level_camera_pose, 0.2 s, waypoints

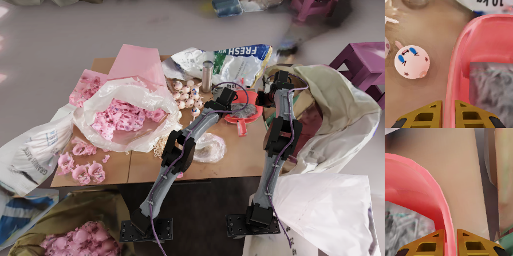R 337 843 692, -17 87 45, 97 23 -7, 6. L 131 839 662, 12 72 68, 98 -20 5, 6. Camera 936, -1 84 54, 100 1 0
R584711423483587545597523493006 L533710416512572568598480505006

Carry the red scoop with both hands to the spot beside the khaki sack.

R587709426482584550597524495000 L534708420510567573597478507000
